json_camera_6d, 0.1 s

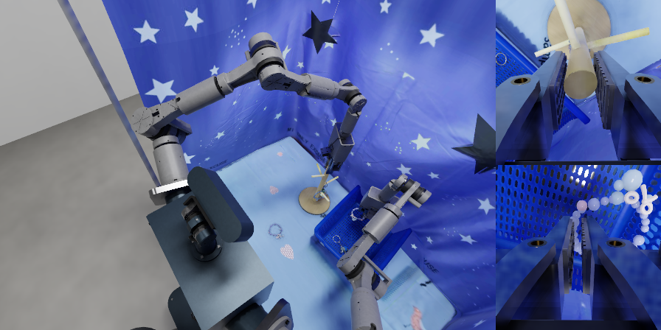R 470 203 1097, 5 48 88, -87 -41 28, 5. L 307 12 1033, -1 58 82, -3 -82 57, 19. Camera 1117, 0 -58 -82
{"right": {"position": [0.470, 0.203, 1.097], "rotation": [-0.496, 0.774, -0.394, -0.867, -0.415, 0.276], "gripper": 0.005}, "left": {"position": [0.307, 0.012, 1.033], "rotation": [-1.000, 0.019, -0.024, -0.029, -0.818, 0.575], "gripper": 0.019}}

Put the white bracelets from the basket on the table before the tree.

{"right": {"position": [0.469, 0.188, 1.074], "rotation": [-0.484, 0.784, -0.390, -0.873, -0.400, 0.279], "gripper": 0.000}, "left": {"position": [0.307, 0.012, 1.033], "rotation": [-1.000, 0.019, -0.025, -0.029, -0.818, 0.575], "gripper": 0.013}}
